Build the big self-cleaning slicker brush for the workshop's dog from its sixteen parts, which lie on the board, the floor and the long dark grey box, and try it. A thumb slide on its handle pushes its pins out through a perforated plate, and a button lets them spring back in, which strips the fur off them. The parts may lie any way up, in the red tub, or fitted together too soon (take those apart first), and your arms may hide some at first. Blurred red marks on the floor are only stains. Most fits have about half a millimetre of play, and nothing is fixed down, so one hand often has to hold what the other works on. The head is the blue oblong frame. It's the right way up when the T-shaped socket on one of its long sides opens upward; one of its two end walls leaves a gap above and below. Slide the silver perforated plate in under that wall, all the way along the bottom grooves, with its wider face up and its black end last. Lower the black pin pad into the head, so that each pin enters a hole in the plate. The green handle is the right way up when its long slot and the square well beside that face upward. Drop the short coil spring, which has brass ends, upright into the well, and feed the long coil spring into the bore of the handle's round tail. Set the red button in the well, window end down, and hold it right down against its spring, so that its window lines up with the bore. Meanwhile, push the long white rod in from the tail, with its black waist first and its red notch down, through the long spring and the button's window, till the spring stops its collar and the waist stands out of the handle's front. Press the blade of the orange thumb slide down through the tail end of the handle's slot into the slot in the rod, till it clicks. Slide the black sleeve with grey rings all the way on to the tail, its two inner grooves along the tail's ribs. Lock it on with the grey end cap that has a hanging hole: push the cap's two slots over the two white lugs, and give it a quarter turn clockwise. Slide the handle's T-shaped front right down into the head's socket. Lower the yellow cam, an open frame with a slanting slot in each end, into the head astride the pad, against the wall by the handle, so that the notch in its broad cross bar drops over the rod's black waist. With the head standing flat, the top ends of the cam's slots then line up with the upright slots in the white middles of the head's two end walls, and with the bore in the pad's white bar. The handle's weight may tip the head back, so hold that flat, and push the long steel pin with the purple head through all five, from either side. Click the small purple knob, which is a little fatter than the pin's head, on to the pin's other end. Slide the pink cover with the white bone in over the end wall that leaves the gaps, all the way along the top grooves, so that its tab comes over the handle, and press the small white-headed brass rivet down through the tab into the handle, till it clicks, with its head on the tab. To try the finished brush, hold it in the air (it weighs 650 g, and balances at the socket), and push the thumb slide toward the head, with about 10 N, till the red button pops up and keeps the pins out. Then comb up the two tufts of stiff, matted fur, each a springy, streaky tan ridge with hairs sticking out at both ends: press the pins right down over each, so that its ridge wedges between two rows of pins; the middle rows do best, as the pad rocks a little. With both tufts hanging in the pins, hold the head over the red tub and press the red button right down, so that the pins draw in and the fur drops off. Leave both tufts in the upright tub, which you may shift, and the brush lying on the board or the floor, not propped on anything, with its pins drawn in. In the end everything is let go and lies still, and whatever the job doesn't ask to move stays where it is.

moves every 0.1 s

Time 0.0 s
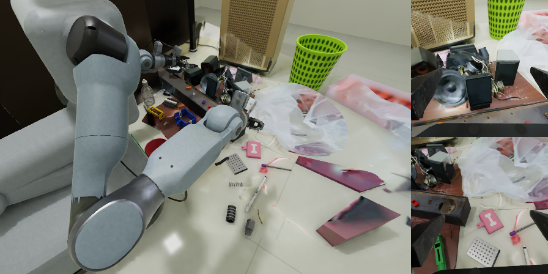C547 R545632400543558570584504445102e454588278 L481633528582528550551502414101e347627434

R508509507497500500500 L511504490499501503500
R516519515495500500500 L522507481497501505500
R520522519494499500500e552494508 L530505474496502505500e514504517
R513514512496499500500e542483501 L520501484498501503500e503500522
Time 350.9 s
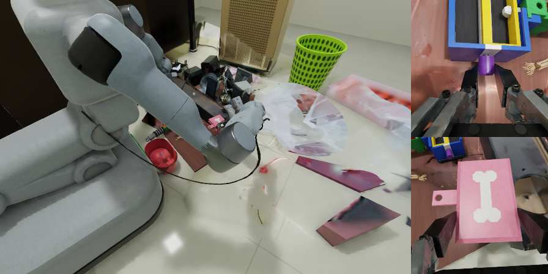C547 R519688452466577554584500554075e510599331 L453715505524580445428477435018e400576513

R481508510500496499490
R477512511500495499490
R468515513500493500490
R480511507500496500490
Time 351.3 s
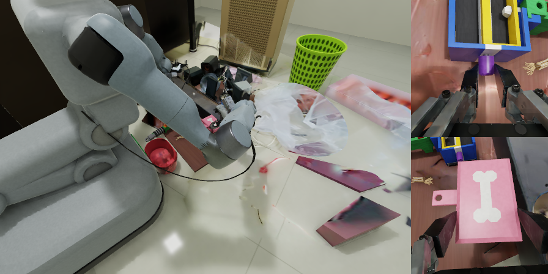C547 R510692457463577551580499560075e509602336 L453715505524580445428477435018e400576513

R482513506500496500490
R478517509500495499490
R469520513500494500490
R481513507500497500490
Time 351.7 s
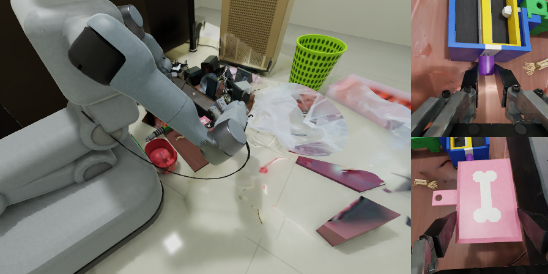C547 R501698461460577549576498565075e507605341 L453715505524580445428477435018e400576513

R484513505499498500490
R483514507499497500490
R479513509500496500490
R485510506500497500490e492509509
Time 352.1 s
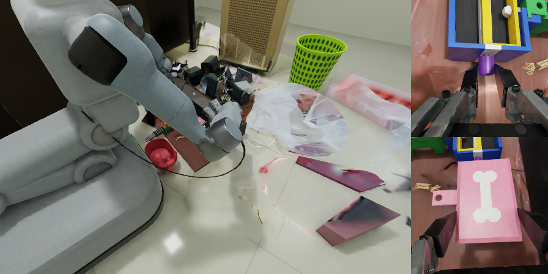C547 R493703464458578547572498569075e505608346 L453715505524580445428477435018e400576513

R490509503e493508506
R491505506
R493502506
R494501505500499500490
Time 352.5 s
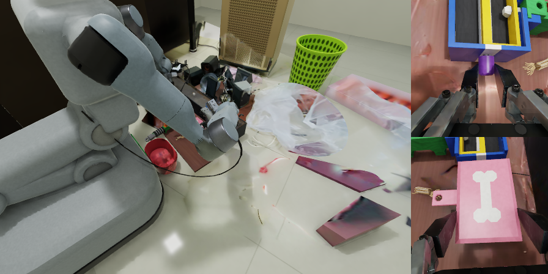C547 R490705466457578546572498569075e503610348 L453715505524580445428477435018e400576513

R494502504
R495501505
R496500505
R496501505
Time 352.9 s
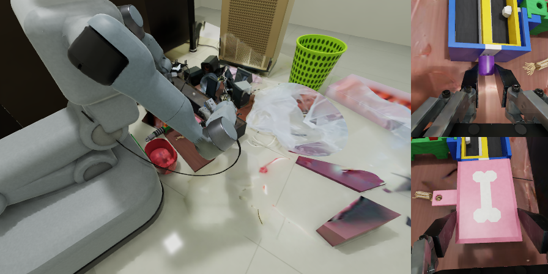C547 R488705468457577546571498570075e502611350 L453715505524580445428477435018e400576513

R498501503
hold
hold
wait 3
R498499499500507500490
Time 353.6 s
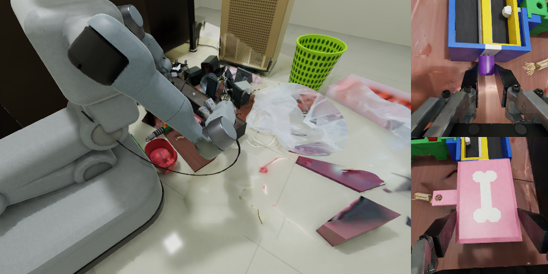C547 R488705469458578547573498568075e502611350 L453715505524580445428477435018e400576513

R496498498500513500490
R489498498500509501490
R489498502500504501490
R493497505
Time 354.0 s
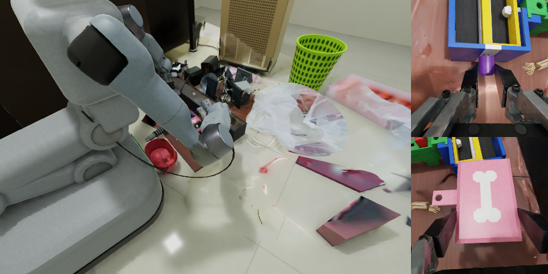C547 R486705469464578551580498560075e499613345 L453715505524580445428477435018e400576513

R492498505
R493501503
R495504500
R496503497
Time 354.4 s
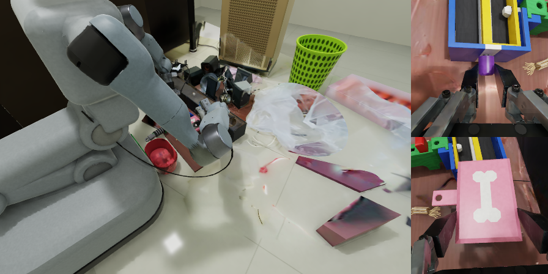C547 R485705470464578551580498559075e499613345 L453715505524580445428477435018e400576513

R495502496
R494502495
R495502494
R497502497500497501490
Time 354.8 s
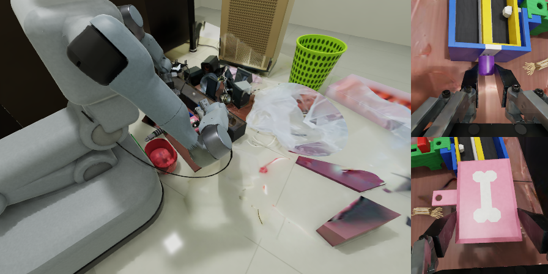C547 R484705469463577552580498560075e498613345 L453715505524580445428477435018e400576513

R498502500500495501490
R502502503499494500490
R502502504499494499490
R502502504500494499490
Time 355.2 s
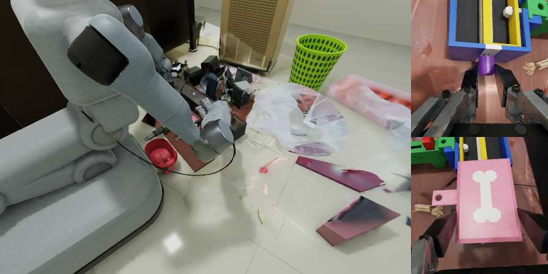C547 R484705471459578548575498566075e500612349 L453715505524580445428477435018e400576513

R502502503500493500490
R501502503500496500490
R499501503
R497501504
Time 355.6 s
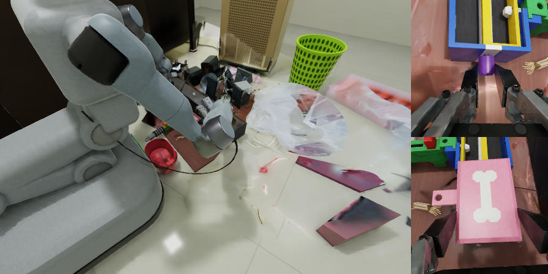C547 R484706472457577546572498570075e501612353 L453715505524580445428477435018e400576513

R497500505
R497500504
R498500502
hold
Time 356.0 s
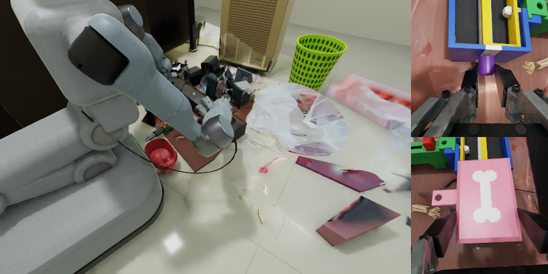C547 R483706473457578546572498570075e500612354 L453715505524580445428477435018e400576513

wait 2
R497500503
R495499506500500499490
R493499507
R492497508
R492497507500499500490
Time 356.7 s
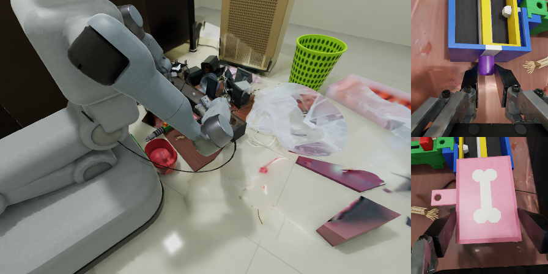C547 R483706474458579546572498569075e500612355 L452715506524580445428477435018e400576513

R491496508
R489495509 L501499499
R489495509 L502499498
R490495508 L502499497
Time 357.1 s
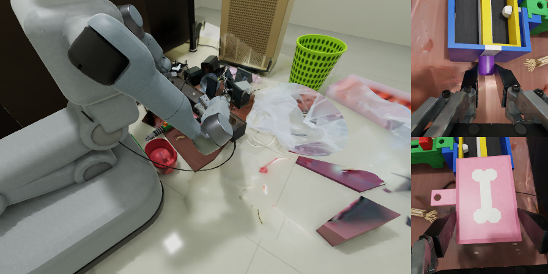C547 R482706475459580545572498569075e500612356 L452715506524580445428477435018e400576513

R490495506 L502499496
R490495506 L503499495
R491495506 L503499495
R491495506 L503499495
R491495506 L503499495
R491495506 L503499495
R491495506 L503499495
R491495506 L503499495
R491495506 L503499495
R491495506 L503499495
R491495506 L503499495
R491495506 L502499495
R492495505500499500490 L503499495
R492495504499499499490 L503499495
R493495504500499499490 L503499495
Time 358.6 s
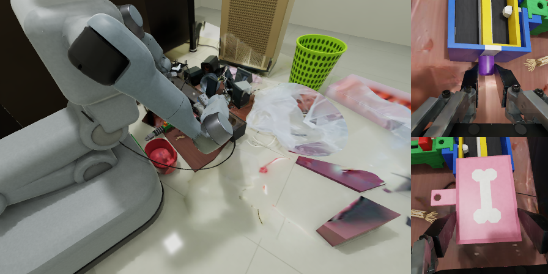C547 R481706476461581543572498569075e500612357 L452715507524580446428477434018e400575513

R495496502499499499490 L502499495
R498496501499499499490 L502499495
R499496501499500498490 L501500497
R499497502
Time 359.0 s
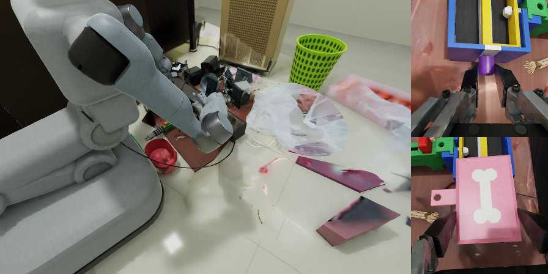C547 R480705476462583542572498569075e500612357 L453715506524580445428477435018e400576513

R497497504
R496498505
R495498505
R496499505
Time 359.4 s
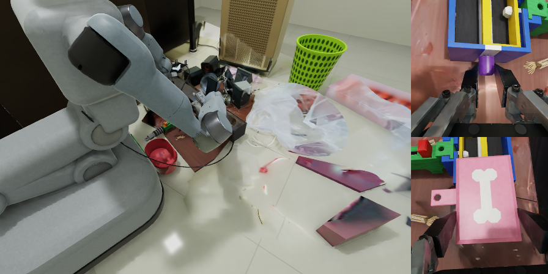C547 R479705478463583542572498569075e500612358 L453715506524580445428477435018e400576513

R496499505
R497499503
hold
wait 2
R497499503
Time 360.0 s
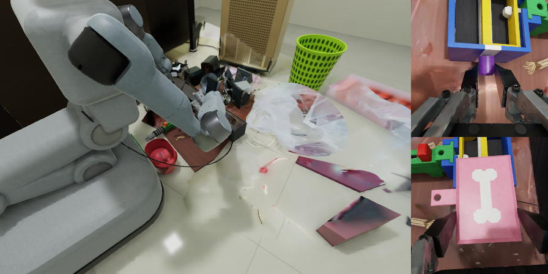C547 R478705479463583542572497569075e499613359 L453715506524580445428477435018e400576513

R494499506
R492499508
R492499508
R493499507
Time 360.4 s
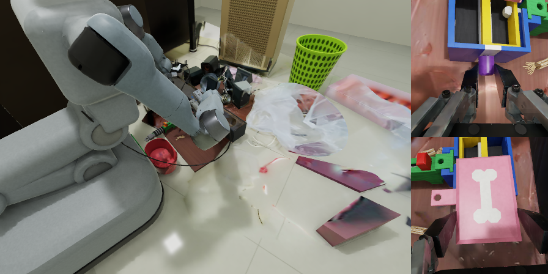C547 R476705481463583542572497569075e498613361 L453715505524580445428477435018e400576513

R494499507500501500490
R495499505
R494500505
R493499506
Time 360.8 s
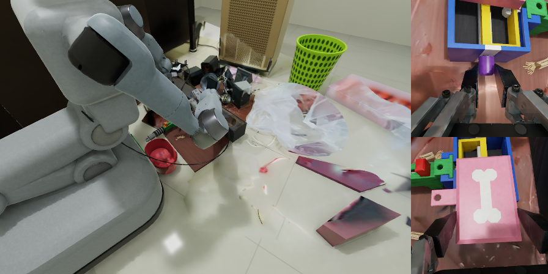C547 R474705483463583542573497569075e497614363 L453715505524580445428477435018e400576513

R492499507
R495500504
R498500502
R499499500
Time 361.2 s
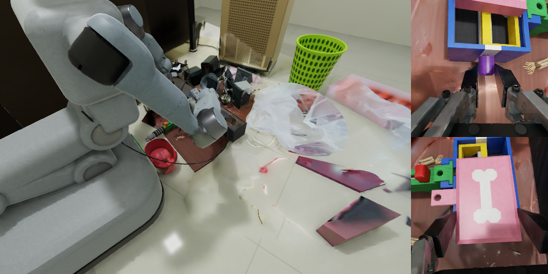C547 R472705485463583542573497569075e497614364 L453715505524580445428477435018e400576513

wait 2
R497499502
R495499505499500501490
R495499505
R496499505
R495499505
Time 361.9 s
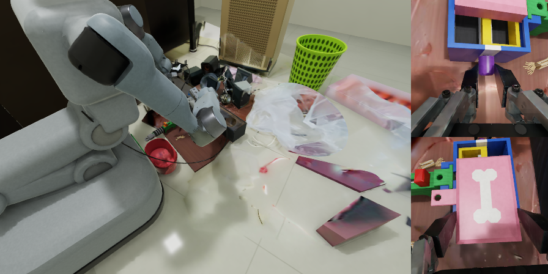C547 R471705486463583541573498569075e496614366 L453715505524580445428477435018e400576513

R495499505
R495499505
R495499506
R496499505
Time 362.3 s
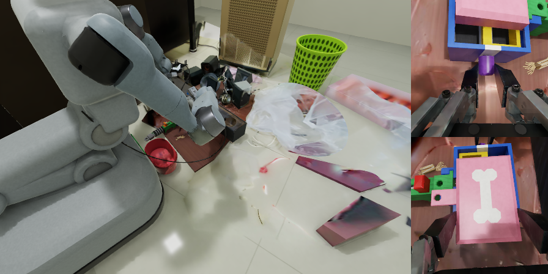C547 R469705488463583541573499569075e495615368 L453715505524580445428477435018e400576513

R498499503
R499499502e504497502
R499499502e504497502
hold
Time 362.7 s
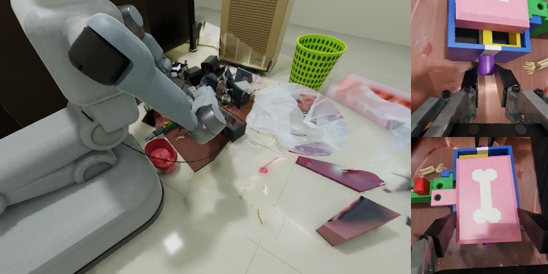C547 R469705488463583541573499569075e496614368 L453715505524580445428477435018e400576513

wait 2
R498499503
R496499505
R496499505
R495499505
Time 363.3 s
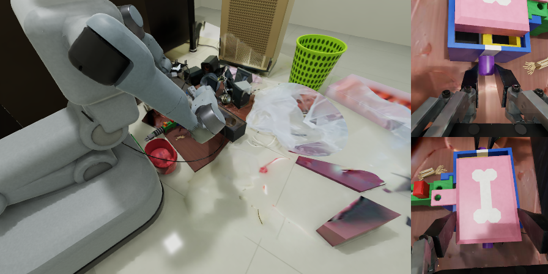C547 R468705489463583541573499569075e495614369 L453715505524580445428477435018e400576513

R494499506501500499490
R494499505
R494499505
R493499506
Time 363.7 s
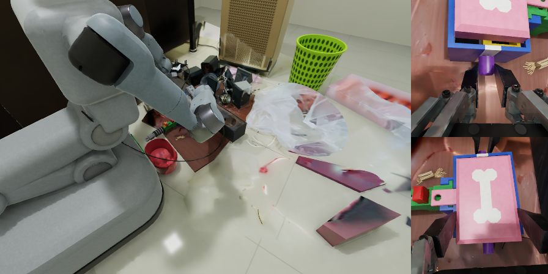C547 R466705491463583542573498568075e495614370 L453715505524580445428477435018e400576513

R494500506
R496500503e503497504
R498500501e504497502
R499499501
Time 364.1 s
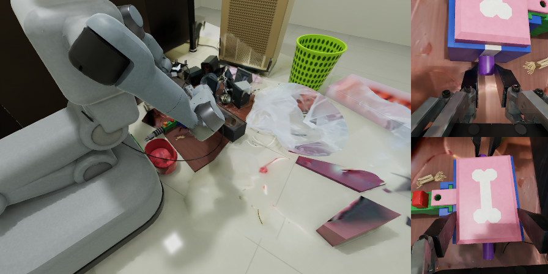C547 R465705492463583542573498568075e495614372 L453715505524580445428477435018e400576513

hold
hold
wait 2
R499499501500500500516 L500500500500500500524
R499499501500500500516 L500500500500500500524
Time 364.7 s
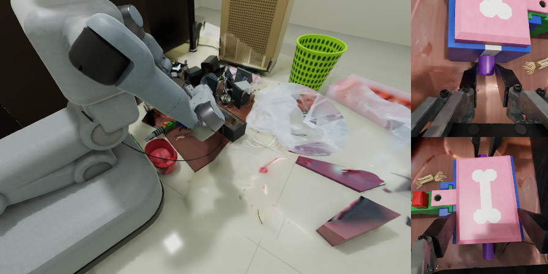C547 R465705492463583542573498568076e495614372 L453715505524580445428477435021e400576513

R499500500500500500514 L500500500500500500520
R500502498500500499505 L500500500500500500506
R501502498
R501503497
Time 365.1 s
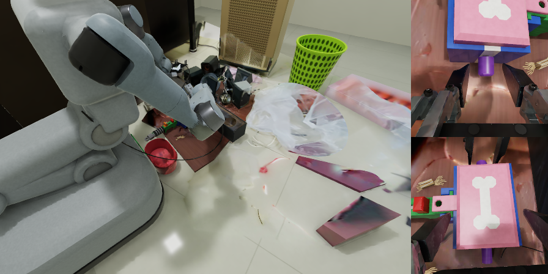C547 R464704493463583543572496569090e495614372 L453715505524580445428477435041e400576513

R502505496
R502505496
R502505496
R502505496
R502504496
R501503497
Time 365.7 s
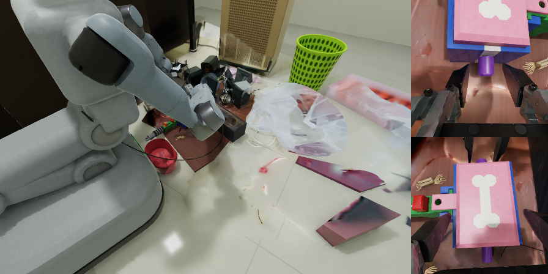C547 R465704493464583543572496569090e495614372 L453715505524580445428477435041e400576513

R501503497
R501502497
R501502497
R501502498
R500502498
R500502498
R500502498
R500502498
hold
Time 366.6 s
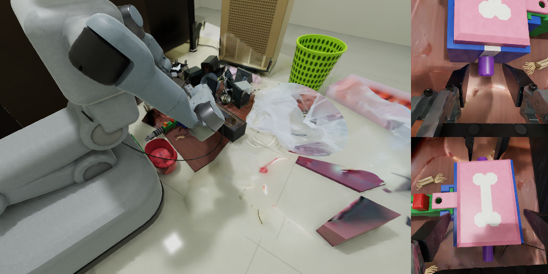C547 R465705492464583542573497569090e496614371 L453715505524580445428477435041e400575513

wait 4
R506488494 L497487508
R511475488 L493475516
R516473486501500501470 L498469524502501500500
R516475487501500501470 L503469522504503500500
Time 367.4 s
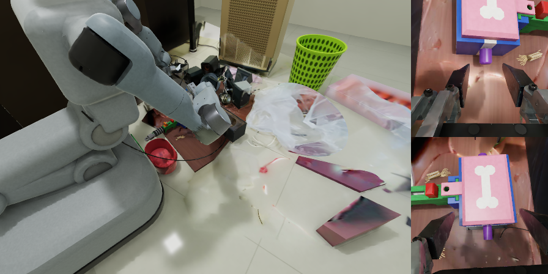C547 R470698486464583542573498568074e500611365 L451706511523581446427477436041e398568516

R513484490500500500479 L506476515503503500500
R511486491501499500495 L511480516504504499500
R512486489 L515480518506507500500
R516487487 L521477520508507499500
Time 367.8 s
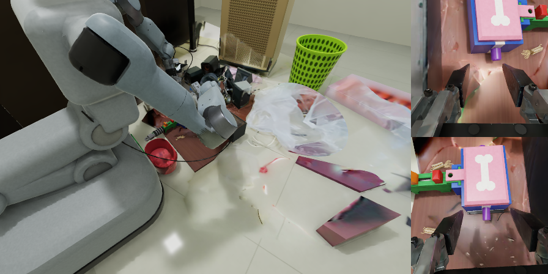C547 R476694480464584541573498569061e504609358 L456697518519584450422482440041e400560517

R515486488 L524479521508508499500
R514485487 L522483522508509499500
R514486487 L523485523508508499500
R508490495 L523487526509508499500
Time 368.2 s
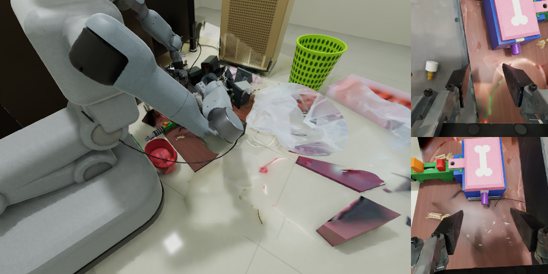C547 R481690474464584541573498569061e507606352 L466690525515589458415490449041e406555516

R502494501 L522491525509508499500
R498496503 L521492522508507499500
R499497503 L512495515505504500500
R499497503 L510498513504504500500
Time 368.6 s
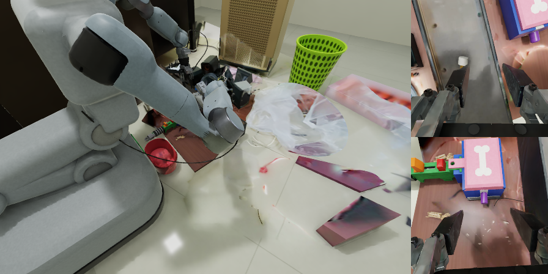C547 R482689474464583541573498569061e508606352 L473688532512593465411495455041e412555514

R499497502 L509501513504504500500
R499498502 L510502511504504500500
R500498502 L507501510504503500500
R500498502 L505501508503502500500
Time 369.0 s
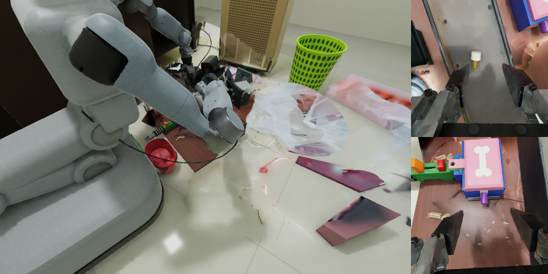C547 R481689474463583541573498569061e508606352 L476688535511594469408497460041e416557512

R500498502 L504501508502502500500
R500498502 L504501507502502500500
R500498502 L505501507502502500500
R500498502 L505500506502502499500
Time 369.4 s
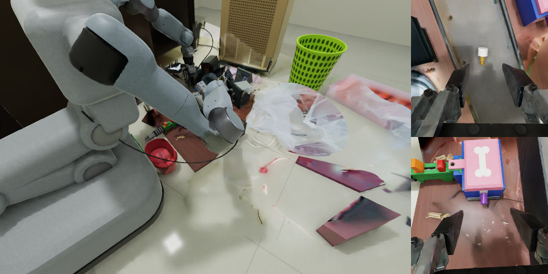C547 R481689475463583542573497569061e508605352 L478689537510595471407498462041e417559511

L503500505e498504501
L501500503
hold
hold
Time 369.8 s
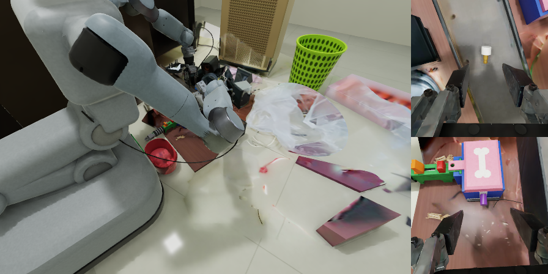C547 R481689475463583542572497569061e508605352 L479689538511595471407499463041e417560511

hold
hold
L500509499503502502484
L500517498505504502484
L501516494503504501489
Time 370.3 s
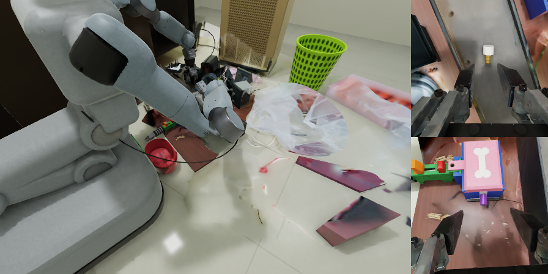C547 R481689475463583542572497569061e508605352 L480692538509596475406500466028e419561510

L498513496502502502500
L499512499502502501500
L501510498502502501500
L499508499
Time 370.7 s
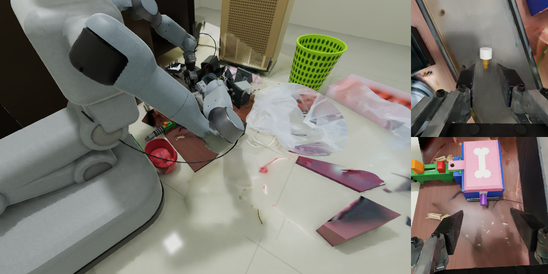C547 R481689475463583542572497569061e508605352 L479697536506597477405498468026e421563508

L500507499
L500507500
L501508499
L502506498
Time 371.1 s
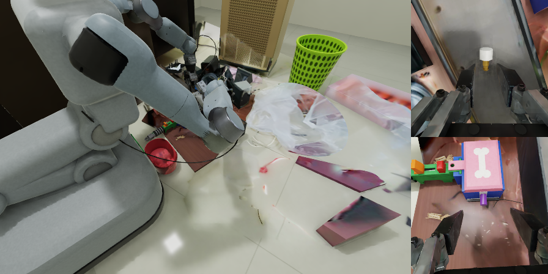C547 R481689475463583542572497569061e508605352 L479700536505597478405498468026e421566507

L501503498
hold
hold
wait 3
L501500500500500499474
